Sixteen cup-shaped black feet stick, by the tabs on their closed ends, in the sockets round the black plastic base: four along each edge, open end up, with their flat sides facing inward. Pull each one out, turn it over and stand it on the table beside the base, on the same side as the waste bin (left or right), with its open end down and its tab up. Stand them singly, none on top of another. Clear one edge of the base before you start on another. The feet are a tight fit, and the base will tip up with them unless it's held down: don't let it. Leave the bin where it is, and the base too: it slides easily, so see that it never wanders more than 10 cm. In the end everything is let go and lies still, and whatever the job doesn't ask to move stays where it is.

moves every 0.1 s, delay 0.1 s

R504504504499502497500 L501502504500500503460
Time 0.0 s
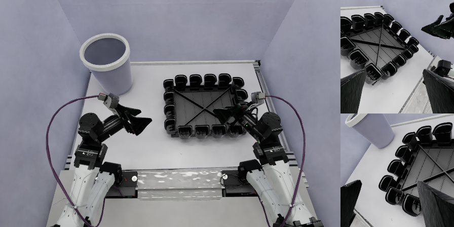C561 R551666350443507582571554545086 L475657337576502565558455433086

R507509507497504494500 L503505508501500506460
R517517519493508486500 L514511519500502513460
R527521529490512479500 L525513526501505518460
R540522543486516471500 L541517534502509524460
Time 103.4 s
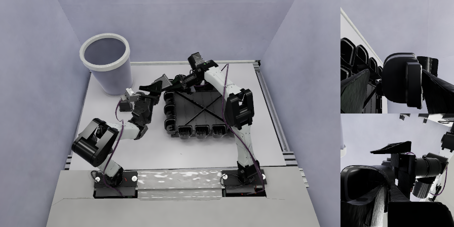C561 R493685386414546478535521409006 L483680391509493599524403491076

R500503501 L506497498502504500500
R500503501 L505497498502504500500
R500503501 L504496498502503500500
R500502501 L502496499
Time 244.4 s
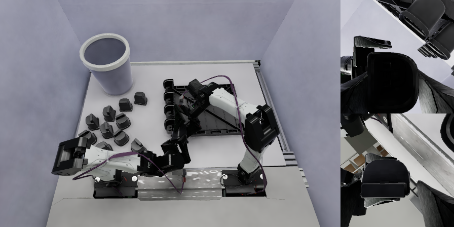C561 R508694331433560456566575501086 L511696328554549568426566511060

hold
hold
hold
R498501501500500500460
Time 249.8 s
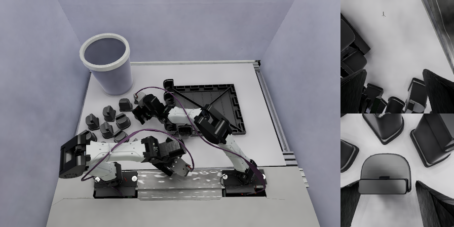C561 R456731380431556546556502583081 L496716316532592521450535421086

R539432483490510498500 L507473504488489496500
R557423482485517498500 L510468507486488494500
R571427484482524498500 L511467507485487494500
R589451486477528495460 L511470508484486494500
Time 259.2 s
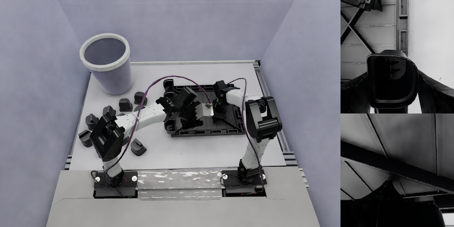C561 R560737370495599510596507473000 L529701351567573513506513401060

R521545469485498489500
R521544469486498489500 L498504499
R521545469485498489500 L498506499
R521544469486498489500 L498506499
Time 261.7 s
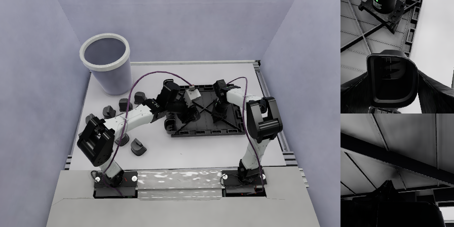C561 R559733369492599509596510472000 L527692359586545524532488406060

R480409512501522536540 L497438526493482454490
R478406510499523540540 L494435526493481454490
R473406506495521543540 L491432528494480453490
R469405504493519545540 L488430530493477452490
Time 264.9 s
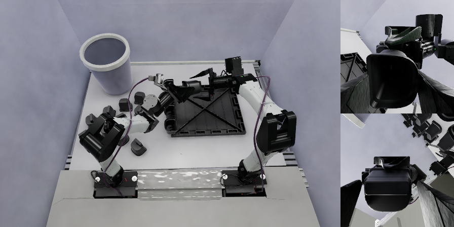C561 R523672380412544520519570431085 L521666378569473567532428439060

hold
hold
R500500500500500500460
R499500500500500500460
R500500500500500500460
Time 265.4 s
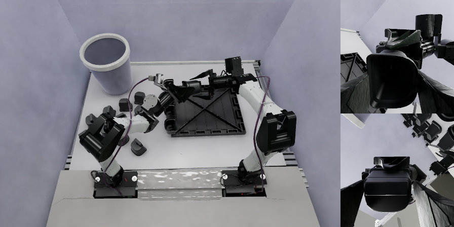C561 R523672380412544520519570431074 L521666378569473567532428439060

R500500500500500500460
R500500500500500500460
R500500500500500500460
L500501500500500500527
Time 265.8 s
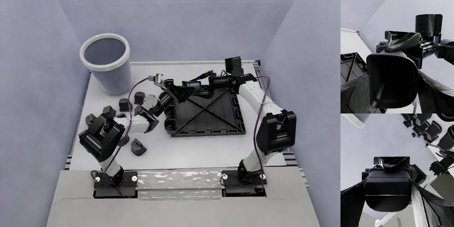C561 R523672380412544520519570431063 L521666378569473567532428439060

L499501500500500500527
R504501499500499500490 L497501498500501501525
R507502498499498500490 L494500496
R516507502503497494490 L479505497497497504500
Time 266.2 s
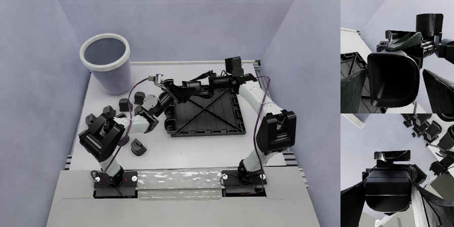C561 R523672380412544520519570431063 L521666378569474567532428439086

R523512504506496489490 L464507500494493508500
R511509505516492480490 L445497513493484513500
R497505506525490473490 L437483525493478516500
R472504497532485468490 L436475540493473519500
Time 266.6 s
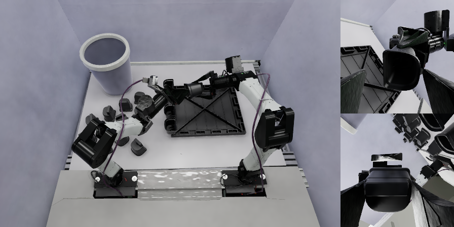C561 R526676381415550518527569433063 L513671378567483572541427445086

R453509489534481466490 L438474551491471522500
R443519484533480466490 L440471559489471523500
R444526487533482467490 L438472559488471524500
R447531492534484468490 L438472556488473523500
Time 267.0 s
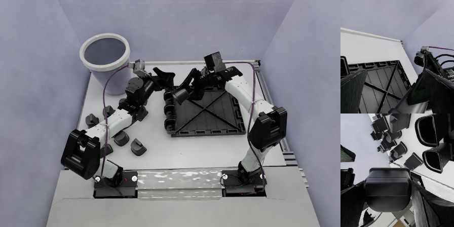C561 R508679375429568521561573469063 L492659394544498590568435465086

R448529497535485470490 L440478553486474522500
R445527500537485473490 L450486542487479518500
R443526503538484476490 L459486532490483514500
R443527504538485477490 L474491516494489509500
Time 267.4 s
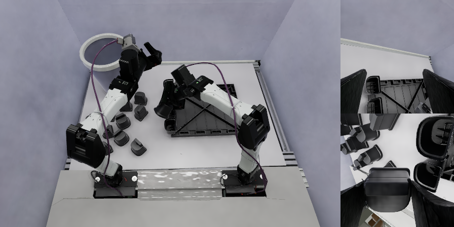C561 R489693366445580526583556503063 L477648410521512597584447488086

R442527506538485478490 L484491508497493505500
R441528507539485479490 L490492502499495502500
R442529508539485480490 L493489501500497501500
R446530507537486483490 L494485501502497500500
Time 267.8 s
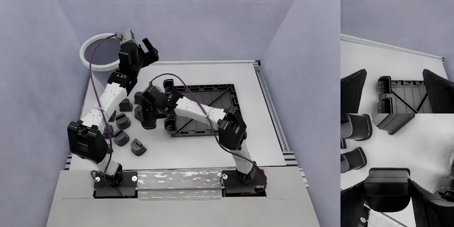C561 R469709359456581538588531536063 L473650413515519597588452496086

R448530507535486486490 L495483502503497499500
R465524510527491491490 L495483502503497499500
R477516514520495495490 L495483502503498498500
R490501519514500499490 L496484501503498498500
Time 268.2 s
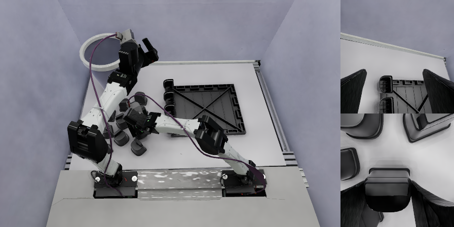C561 R455727353461578549582506556063 L472649413514519597588453497086

R495495520510501501490 L497490501
R500494519508502501490 L498496500
R501494517506503500490 L499498500
R503494516506503500490
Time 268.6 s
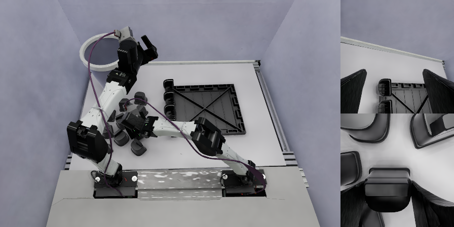C561 R452728353459575553581503559063 L471646414512517598588453497086

R504494515505503499490
R503494515505503499490
R503494515505503499490
R503494514504503500490
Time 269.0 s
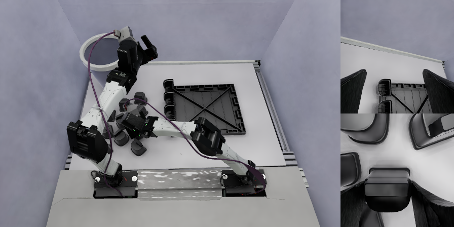C561 R452728354460574554581502558063 L471646414512517598588452497086

R501494512503502501490
R500494508
R498494504
R496495500
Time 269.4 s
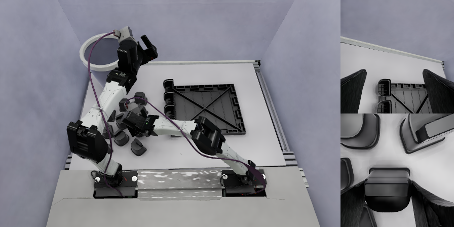C561 R454728357462573557583499556063 L471646414512517598588452497086

R496495498
R496496498
R497497497
R498498497
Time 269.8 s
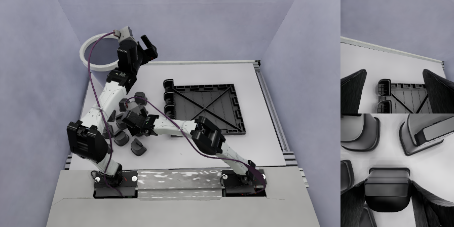C561 R453727358461572557583500556063 L471646414512517598588452497086

R499498498
R499498499
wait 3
R500502499
R500506499
R500505499500500500519
R500505499500500500519
R504504497499500498518
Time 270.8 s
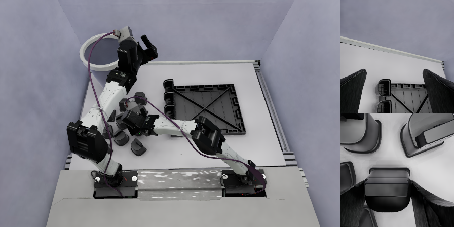C561 R453727358460571558583501556071 L471646414512517598588452497086

R507502496499500497500
R511490492498500496500
R515477488498500495500
R526459487496500495500 L500501500
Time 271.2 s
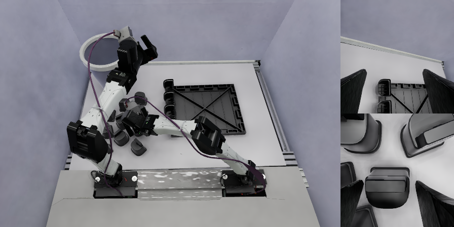C561 R453727358461572558583500556081 L471646414512517598588452497086

R534439488495500497500 L500502500500500501500
R553432499494501499500 L499507501498501502500
R570437509492502499500 L500513503496501504500
R588460520490504496460 L501531510491501507500
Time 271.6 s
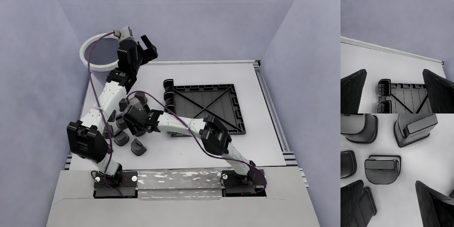C561 R460713356462574556583500556081 L471646414512517598588452498086

R599484526487504491460 L502549518487500511500
R600504525485503488460 L507574523481501515500
R596511520484501488460 L510594523476501519500
R592513517484499490462 L517601516474501521500
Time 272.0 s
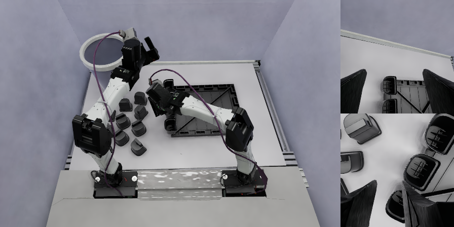C561 R484702369467577555587503549038 L472654418511525596590456501086

R589511517484499491481 L523599509474501523500
R587514520485499492500 L534592498476502524500
R585518521484500493500 L541586492477503524500
R582526521484500493500 L541578488480504523500
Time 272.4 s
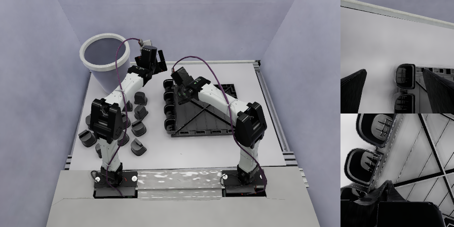C561 R514704384477585547591501542000 L481686423505553585597477509086

R579533521483500493500 L538572488483504521500
R568546523483501493500 L524558491488502517500
R558557526482502494500 L513545494491501513500
R537559517485501496500 L502528496495500509500
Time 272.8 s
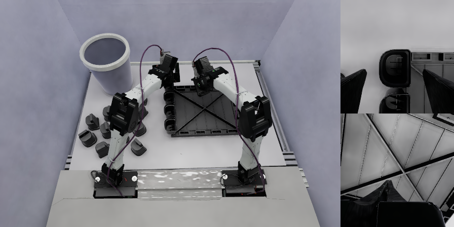C561 R539710397486590541594499535000 L495706421501566575600493506086

R522555507487499498500 L497515498498500507500
R507538495491498500500 L495508498499499506500
R499526493494497501500 L496507498499500505500
R497517491495497501500 L496507498499500505500
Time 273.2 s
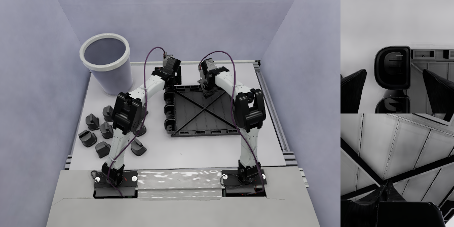C561 R548724403491594533595498532000 L496710421499568573600496506086

R497516489494498501500 L496508498499500505500
R498516487493498501500 L497508498499500505500
R499516486493498501500 L497508498499500504500
R499516486493498501500 L497508498498500503500
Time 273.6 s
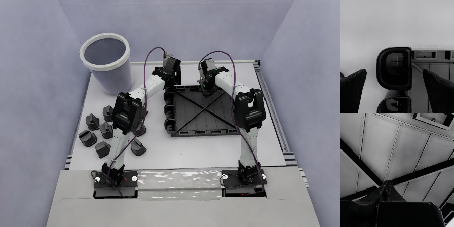C561 R548724404490594534595498532000 L495709421497568574600497506086

R499516486493498500500 L498506498
R499515487494499500500 L499505498
R500513489495499500500 L500502499
R500507492496499500500
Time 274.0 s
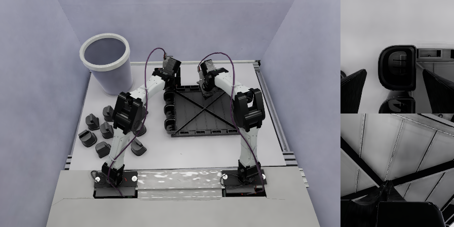C561 R548727402490595530594500533000 L494712420495569572600501506086

R499501497 L501497500
L501498501
R500498500 L501498501
R500497500 L501498500
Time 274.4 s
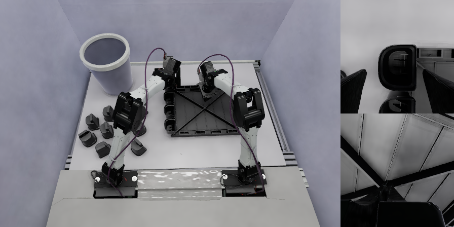C561 R548728400489595528594501534000 L494712420495569572600501506086

R500497500 L501498500
R500497501
R500497502 L501498500
R499497503
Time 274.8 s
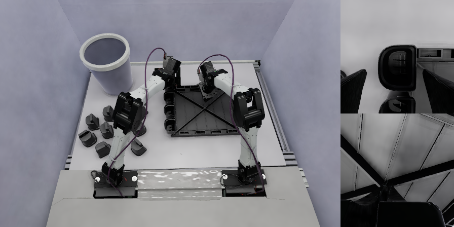C561 R548728400489596527594501534000 L494712420495569572600501506086

R499497503
R499498502
hold
hold
